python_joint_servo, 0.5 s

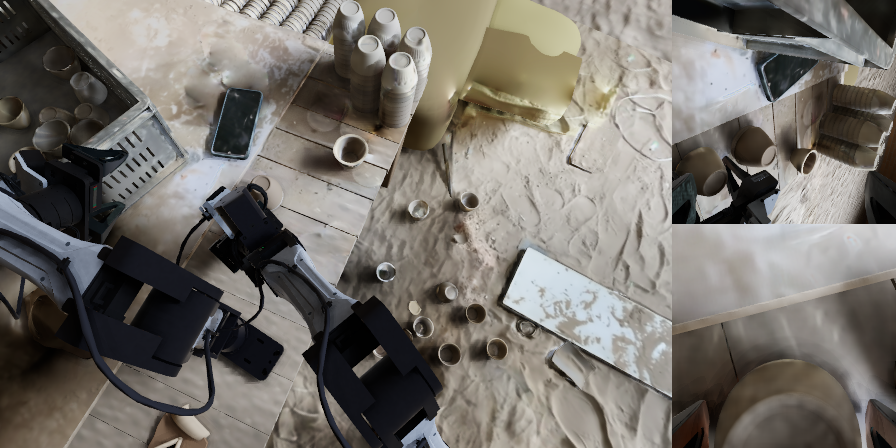R joints 70 126 84 -11 -6 -8, 165 308 6, 10 60 -79, 99 -17 0, 79. L joints 97 78 71 -83 48 2, 101 435 205, 74 8 -67, 67 5 74, 88. Camera 48 13 785, 28 17 -94, 53 -85 0
right.servo_j([1.230, 2.199, 1.461, -0.185, -0.106, -0.132])
right.gripper.move(0.079)
left.servo_j([1.685, 1.358, 1.233, -1.457, 0.842, 0.038])
left.gripper.move(0.088)

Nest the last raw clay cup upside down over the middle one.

right.servo_j([1.209, 1.973, 1.382, -0.324, -0.106, -0.133])
right.gripper.move(0.078)
left.servo_j([1.204, 1.143, 1.037, -1.154, 0.696, -0.128])
